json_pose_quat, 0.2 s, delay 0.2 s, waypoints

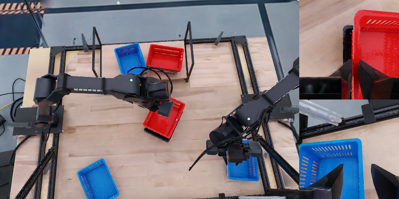R -229 -280 98, -66 -7 -75, 13 97 -20, 30. L 7 0 136, 11 -31 -94, -49 -84 22, 5. Camera -281 26 966, 35 -1 -94, -6 -100 -1
{"right": {"position": [-0.229, -0.280, 0.098], "rotation": [0.347, -0.098, -0.930, 0.073], "gripper": 0.030}, "left": {"position": [0.007, 0.000, 0.136], "rotation": [0.139, 0.955, -0.243, 0.095], "gripper": 0.005}}

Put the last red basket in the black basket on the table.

{"right": {"position": [-0.230, -0.280, 0.058], "rotation": [0.346, -0.097, -0.930, 0.076], "gripper": 0.000}, "left": {"position": [0.007, -0.001, 0.090], "rotation": [0.141, 0.956, -0.240, 0.094], "gripper": 0.000}}
